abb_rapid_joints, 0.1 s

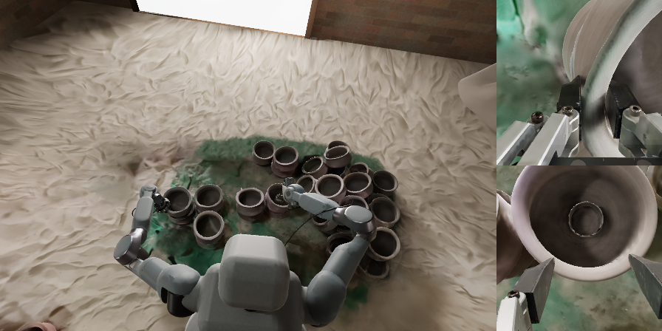R joints 20 56 -84 79 127 -27 35, 611 -160 257, 37 6 -93, 17 -99 0, 65. L joints 25 -37 12 -49 -138 42 -57, 502 540 174, 12 -6 -99, 84 -53 13, 18. Camera -100 12 1626, 56 4 -83, 9 -100 1
T_ROB_R: MoveAbsJ [19.9,56.1,-84.3,78.7,127.2,-27.1,34.8], vmax, fine, tool0;
T_ROB_R: g_MoveTo 65.5;
T_ROB_L: MoveAbsJ [25.0,-37.3,11.8,-49.3,-138.1,41.6,-57.3], vmax, fine, tool0;
T_ROB_L: g_MoveTo 17.9;

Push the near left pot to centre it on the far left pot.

T_ROB_R: g_MoveTo 65.9;
T_ROB_L: MoveAbsJ [20.6,-36.8,20.4,-44.6,-142.2,43.4,-52.0], vmax, fine, tool0;
T_ROB_L: g_MoveTo 4.4;
